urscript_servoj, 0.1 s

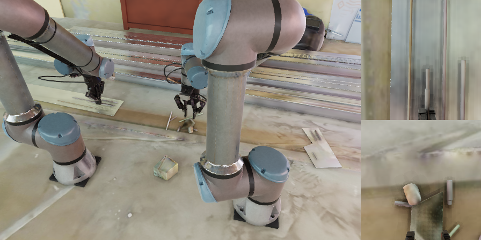R joints 114 -81 125 -133 -90 29, 354 -32 48, -1 0 -100, 9 100 0, 32. L joints 83 -90 139 -139 -90 87, 373 417 31, 0 -1 -100, 100 -6 0, 5. Camera -533 -204 795, 74 18 -65, 23 -97 0
servoj([1.9833, -1.4193, 2.1868, -2.3271, -1.5661, 0.5096]) # right
rq_move(160) # right
servoj([1.4484, -1.5647, 2.4179, -2.4233, -1.5658, 1.5192]) # left
rq_move(242) # left

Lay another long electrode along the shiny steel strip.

servoj([1.9954, -1.4065, 2.2287, -2.3826, -1.5660, 0.5235]) # right
rq_move(106) # right
servoj([1.4566, -1.5369, 2.4289, -2.4621, -1.5658, 1.5276]) # left
rq_move(255) # left
